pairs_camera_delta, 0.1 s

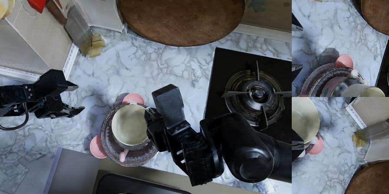R 14 48 619, -37 -32 87, 89 -39 24, 3. L -201 5 682, 53 -3 85, 33 93 -18, 58. Camera 782, 0 -31 -95

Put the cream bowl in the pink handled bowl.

R: position x=-2 y=+9 z=+26 rotation rx=-0.3 ry=+0.1 rz=-0.2 grip=-3 | L: rotation rx=-0.1 ry=+0.0 rz=+0.0 grip=+1
